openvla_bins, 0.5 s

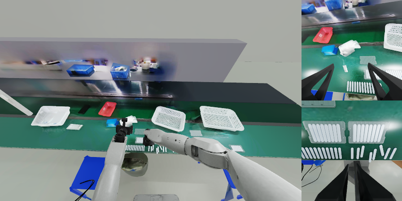R -18 418 899, 0 72 70, 100 2 -2, 20. L -222 231 852, -7 -12 99, 99 9 8, 90. Base. Camera 1012, 0 -71 -70

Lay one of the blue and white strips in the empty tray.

127 148 150 128 128 129 60 128 128 128 128 128 128 253 128 128 128
